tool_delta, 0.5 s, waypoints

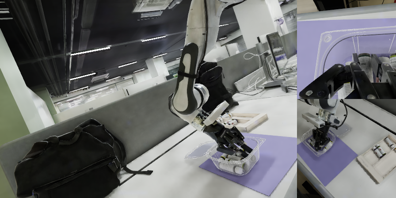R 257 353 534, 46 73 -51, -84 17 -51, 27. Camera 388, -2 6 100, 93 37 0

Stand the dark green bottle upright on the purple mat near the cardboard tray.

R489493505500497500501
